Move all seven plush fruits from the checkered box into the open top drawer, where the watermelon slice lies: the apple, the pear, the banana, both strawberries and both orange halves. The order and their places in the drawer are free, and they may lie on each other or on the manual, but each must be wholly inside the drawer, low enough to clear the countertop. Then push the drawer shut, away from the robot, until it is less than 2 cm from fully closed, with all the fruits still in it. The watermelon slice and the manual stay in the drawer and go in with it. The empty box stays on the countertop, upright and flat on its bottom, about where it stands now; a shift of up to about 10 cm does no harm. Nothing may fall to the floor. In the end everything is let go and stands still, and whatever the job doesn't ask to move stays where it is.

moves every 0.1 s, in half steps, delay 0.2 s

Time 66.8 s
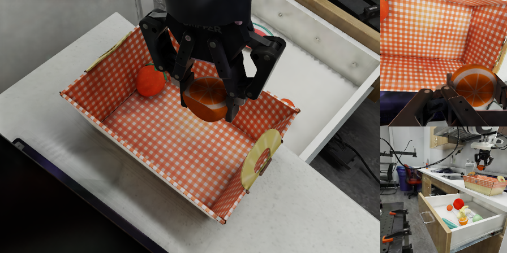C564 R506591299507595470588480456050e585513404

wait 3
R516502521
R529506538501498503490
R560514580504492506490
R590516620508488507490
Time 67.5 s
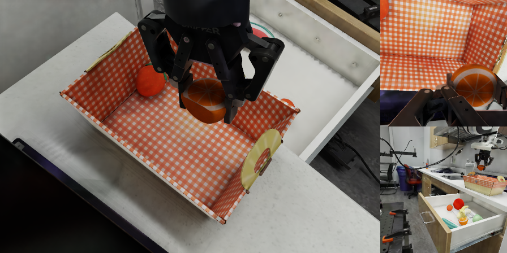C564 R506591298507595470588480456050e585512404

R616520653512484509490
R631522676513480511490
R636532686516478514490
R637546691517476517490
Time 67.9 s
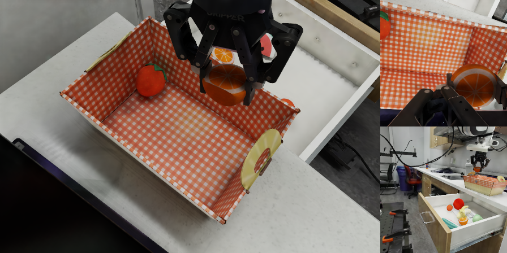C564 R514595308506596473591483461050e591504410

R630566684518474520490
R625580676520472522490
R610604658520470522490
R598620638518470521490
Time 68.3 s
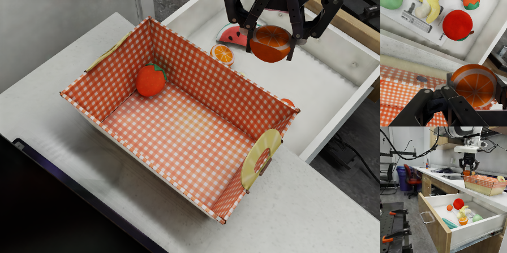C564 R530603330504598480595491471050e604493421

R581638615516472521490
R569648598515472518490
R556656580513474517490
R547662564512476515490
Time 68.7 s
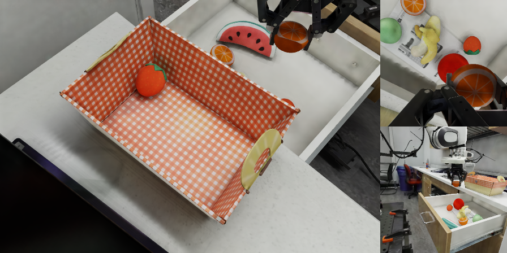C564 R542622347497599489599501484050e609490426

R531660543510482512490
R519656528507488509490
R508634514504494506490
R502616507
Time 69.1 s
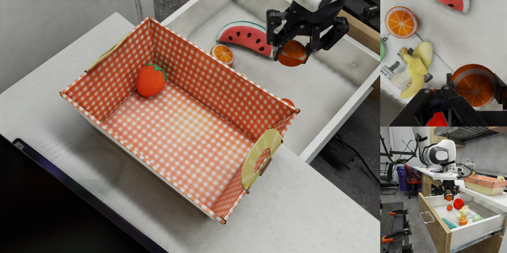C564 R549645356492599494600508497050e603495419

R496584500
R492558497
R491534495500502504524
R492518497500502504524
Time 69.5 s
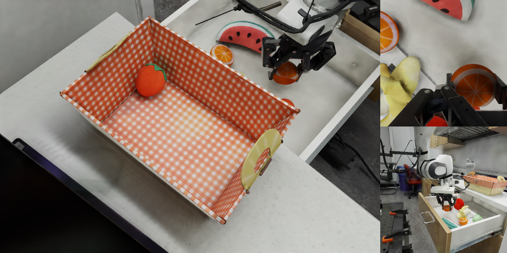C564 R550662358492600495600508499050e595503409

R496506499500502504524
R497500501501502503517
R499476502501502503508
R499454504
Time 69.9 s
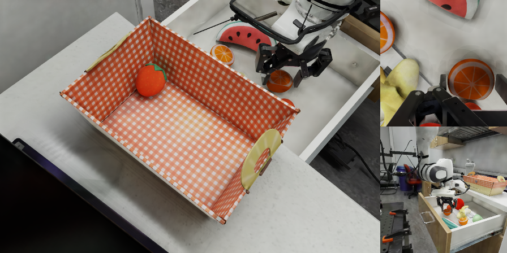C564 R550666357491599495600509499070e593506406

R500408504503500503500
R504362508
R498324506509494503500
R495304509512490502500
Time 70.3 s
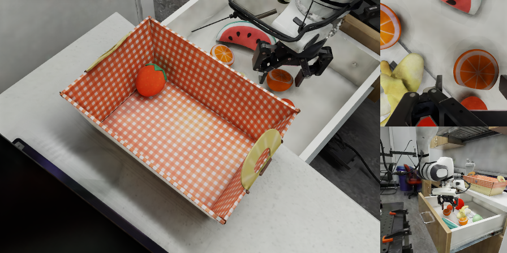C564 R548662356490599494600510499074e595504408

R485300507516484504500
R475306504518480504500
R464316493519478505500
R457326489520476503500
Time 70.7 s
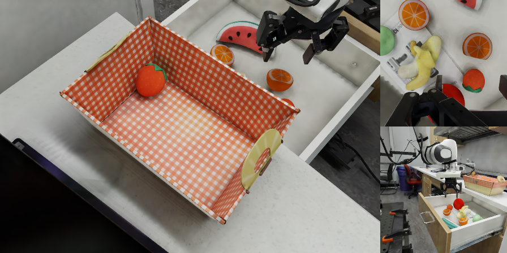C564 R545637353489599499599511505074e605493420

R435348474522474504483
R416364463524474505483
R391396447526474505486
R373422434528472506500
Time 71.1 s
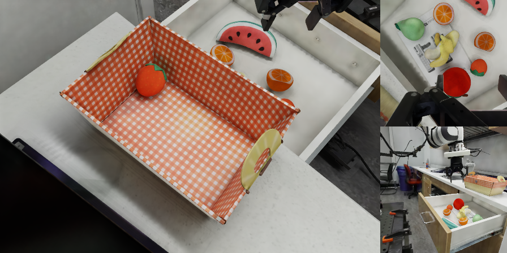C564 R537611349486599505598512517067e611489426

R356458422528474506500
R346482416528476506500
R346502416526478505500
R348512421523482506500
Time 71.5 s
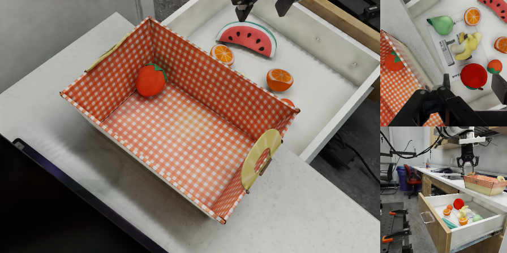C564 R522597339483598512594513532058e605494420

R364514431521486506500
R375512439517488506500
R395506451515492506500
R408500460512494507500
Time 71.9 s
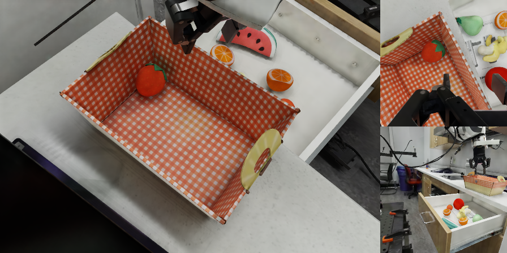C564 R504599328480596518590511542058e592507406

R427496471511496506500
R441494481511498506500
R459492491508498507500
R470490500508500507500
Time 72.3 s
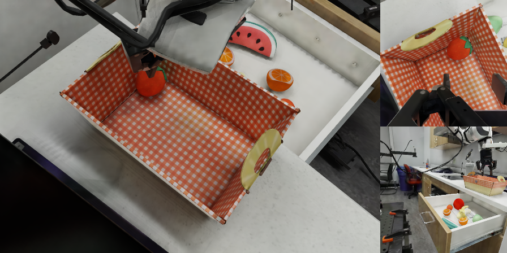C564 R493601321480596520589509545058e585519398

R480488508508500507500
R485488512509500505500
R488488515509500505500
R488488515509500505500
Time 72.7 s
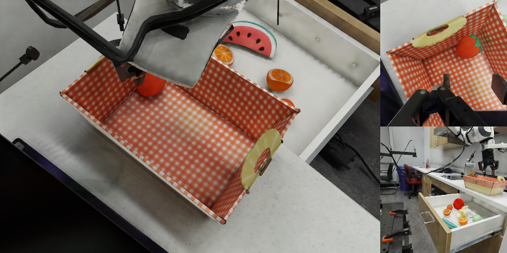C564 R490601318479596520588510546058e583523395

R491492512507500505500
R495494507505500504500
hold
hold
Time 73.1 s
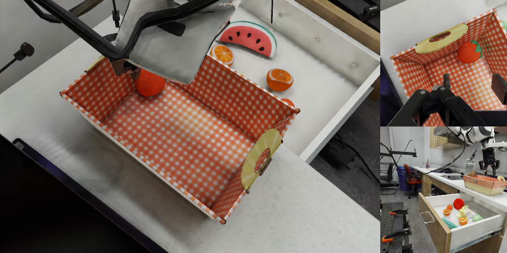C564 R489600320477595523588510546058e583524395

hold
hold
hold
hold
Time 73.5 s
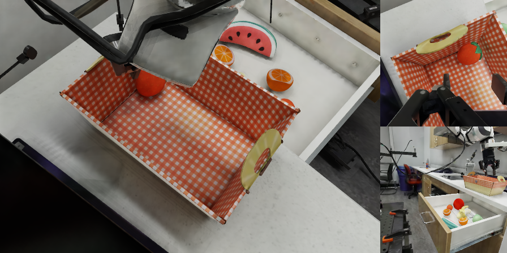C564 R489600320476594524588510547058e583525395

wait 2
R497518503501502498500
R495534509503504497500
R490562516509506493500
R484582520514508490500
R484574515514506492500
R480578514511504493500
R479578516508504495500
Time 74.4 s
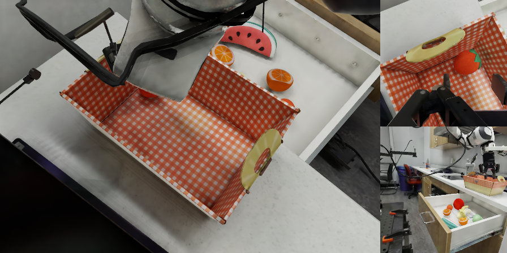C564 R488607324480593530589505545058e581529393

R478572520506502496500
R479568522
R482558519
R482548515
